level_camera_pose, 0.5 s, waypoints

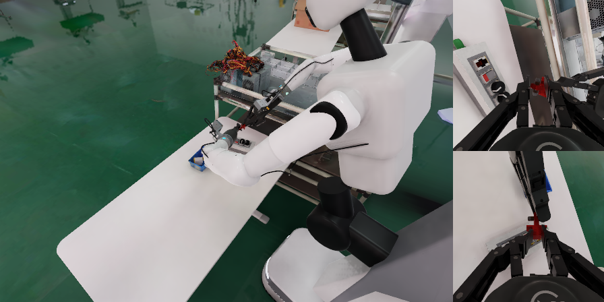R 107 797 985, -70 69 -19, -56 -36 74, 13. L 67 808 970, 29 38 88, 48 -85 21, 22. Camera 997, 0 71 70, 100 0 0
R527699496430569481444464574013 L517702492529538588548415521022

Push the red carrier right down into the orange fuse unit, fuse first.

R526700496431570482443464574000 L511699489529539588548415521022
